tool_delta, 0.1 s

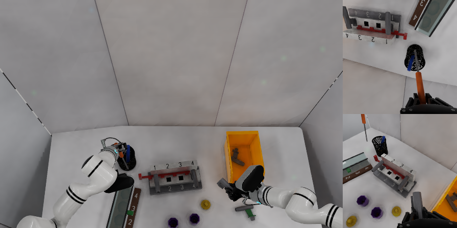R 214 1153 324, -43 83 36, 68 4 73, 18. L -198 1082 458, -1 83 56, -96 14 -23, 15. Camera 1359, 0 88 48, 100 0 0

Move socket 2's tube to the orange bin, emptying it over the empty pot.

R492526494496497506482 L490492506495498505485
